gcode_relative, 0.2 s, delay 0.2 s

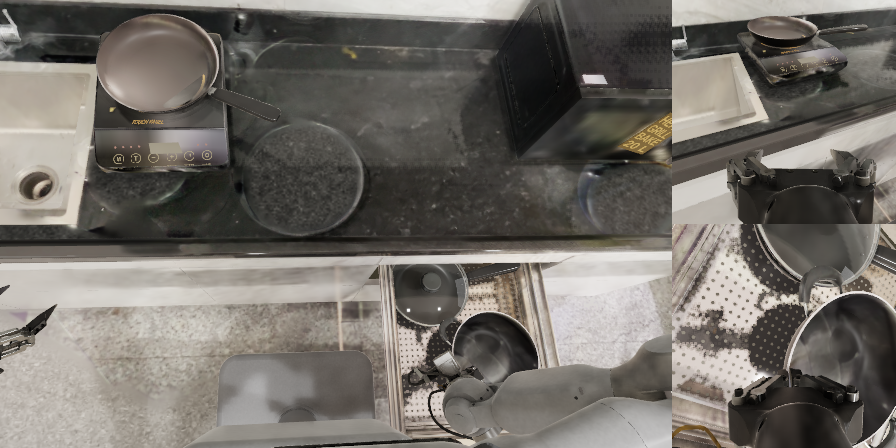R 135 -405 -242, 16 -32 -93, 48 -81 35, 2. L 290 443 92, 73 -32 -61, -38 -93 3, 88. Camera 152 2 846, 33 -10 -94, -4 -100 9

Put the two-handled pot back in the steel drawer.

T1 G91 G1 X-2.9 Y-0.1 Z-8.2 A-0.2 B-0.4 C0.2 S0.0
